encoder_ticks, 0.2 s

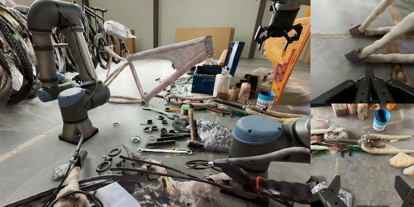R joints -73 -54 -111 -77 81 15, 377 -453 436, 48 -2 -88, -1 -100 2, 87. L joints -8 -107 -153 6 40 69, 380 670 63, 78 6 -62, 8 -100 0, 0. Camera -500 -259 477, 85 36 -38, 38 -92 0
1222,1431,780,1175,2967,2214,87,1956,827,310,2114,2499,2832,0

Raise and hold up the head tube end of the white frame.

1222,1431,780,1175,2967,2214,88,1944,795,328,2142,2503,2814,0
